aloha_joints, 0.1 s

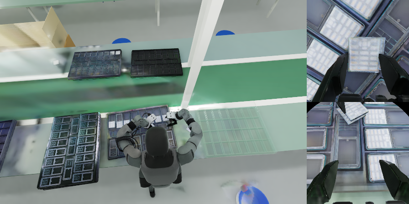R joints -70 -46 62 41 34 -10 71, 314 -83 39, -6 71 -71, 100 8 -1, 65. L joints -76 43 -54 2 -88 78 19, 290 57 29, 21 -25 -95, -77 -63 0, 46. Camera -150 19 1161, 50 0 -87, -5 -100 -3
[-1.319, 0.752, -0.943, 0.039, -1.538, 1.362, 0.339, 0.57, -1.215, -0.799, 1.089, 0.711, 0.588, -0.170, 1.238, 0.80]

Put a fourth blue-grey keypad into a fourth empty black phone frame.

[-1.354, 0.880, -0.953, -0.056, -1.461, 1.378, 0.161, 0.51, -1.215, -0.799, 1.089, 0.711, 0.588, -0.170, 1.238, 0.81]
